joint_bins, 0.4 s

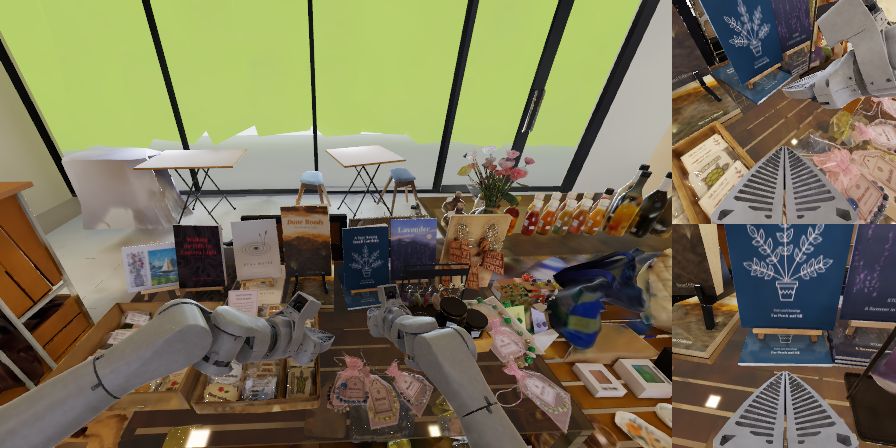R joints -49 -4 -16 -105 10 -53 -10, 640 -92 20, 77 13 -62, 18 -98 1, 0. L joints 38 53 34 -129 -61 54 15, 503 40 74, 53 -47 -71, -67 -75 0, 0. Base. Camera 48 24 674, 87 0 -50, 0 -100 0

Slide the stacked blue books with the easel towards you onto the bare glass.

132 129 128 131 128 127 128 0 128 128 128 128 128 128 128 0 128 128 128
